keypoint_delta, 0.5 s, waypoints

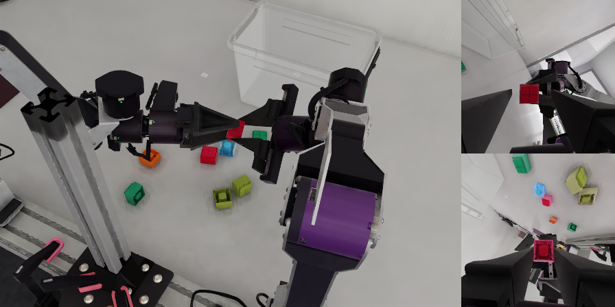R 12 562 522, -80 41 43, -25 43 -87, 31. L -4 557 524, 99 11 6, 12 -87 -47, 69. Camera 735, 0 76 64, 100 0 0

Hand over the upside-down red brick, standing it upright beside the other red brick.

R500500500492513472507486526 L501502502493552528507451473
